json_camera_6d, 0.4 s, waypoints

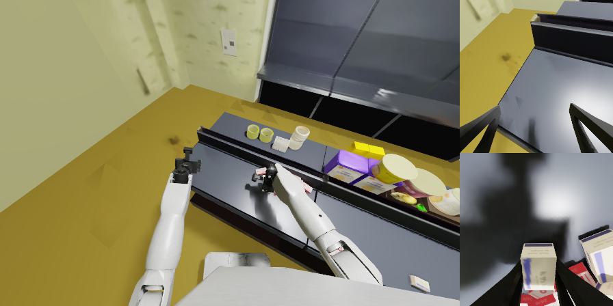R 228 221 913, -2 60 80, 33 -75 57, 36. L -227 46 847, -6 -29 96, 99 11 10, 89. Base. Camera 896, 0 -58 -82
{"right": {"position": [0.228, 0.221, 0.913], "rotation": [-0.944, -0.274, 0.184, 0.329, -0.751, 0.572], "gripper": 0.036}, "left": {"position": [-0.227, 0.046, 0.847], "rotation": [0.130, -0.951, -0.281, 0.990, 0.107, 0.095], "gripper": 0.089}, "base": [0.000, 0.000, 0.000]}

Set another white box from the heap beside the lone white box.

{"right": {"position": [0.232, 0.169, 0.845], "rotation": [-0.898, -0.353, 0.262, 0.440, -0.729, 0.524], "gripper": 0.034}, "left": {"position": [-0.227, 0.046, 0.847], "rotation": [0.129, -0.951, -0.281, 0.990, 0.107, 0.095], "gripper": 0.089}, "base": [0.000, 0.000, 0.000]}
